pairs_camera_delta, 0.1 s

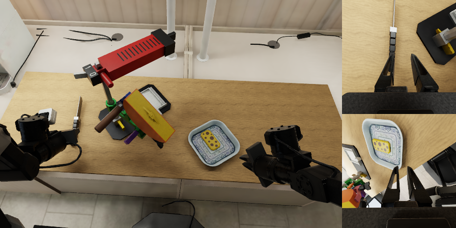R 216 137 668, -27 6 96, 43 90 6, 13. L -327 57 759, 10 -24 96, 98 -16 -14, 29. Camera 774, 0 -53 -85

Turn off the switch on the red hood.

R: position x=+10 y=-8 z=-23 rotation rx=+1.4 ry=+0.0 rz=+0.4 grip=+1 | L: position x=+6 y=-15 z=-12 rotation rx=-2.5 ry=+6.5 rz=-5.2 grip=+1
